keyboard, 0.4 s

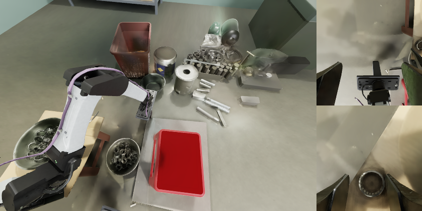R -407 517 -83, -74 56 -39, -42 8 91, 52. L -491 300 -240, -45 89 12, 24 -1 97, 87. Camera 811, 0 88 47, 100 0 0

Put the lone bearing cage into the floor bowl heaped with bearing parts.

R> x3
